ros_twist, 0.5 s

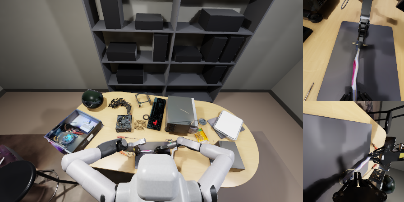R 349 -25 50, 0 82 -57, 0 57 82, 1. L 347 104 35, 11 -53 -84, -98 -19 0, 10. Camera -67 59 1172, 67 -5 -74, -3 -100 3

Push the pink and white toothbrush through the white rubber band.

right_twist: {linear: {x: 0.000, y: 0.000, z: 0.000}, angular: {x: 0.00, y: 0.00, z: 0.00}}
right_gripper: {position: 0.000}
left_twist: {linear: {x: -0.006, y: -0.088, z: 0.002}, angular: {x: 0.00, y: 0.00, z: 0.00}}
left_gripper: {position: 0.000}
